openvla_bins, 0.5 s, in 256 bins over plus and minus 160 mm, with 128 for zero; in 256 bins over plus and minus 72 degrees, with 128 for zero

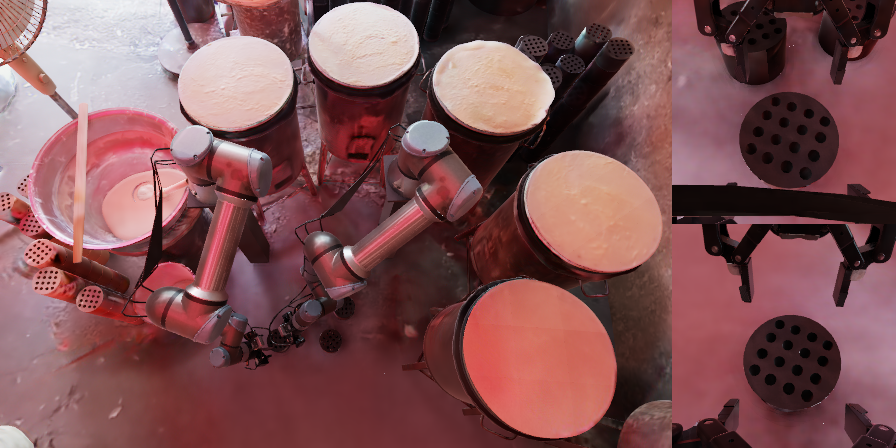R -207 482 1684, -38 51 77, -46 -83 32, 88. L -304 529 1665, 38 16 91, 46 83 -33, 87. Camera 1834, 0 -37 -93

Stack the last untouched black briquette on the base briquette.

126 133 138 128 128 128 255 130 131 139 128 128 128 255
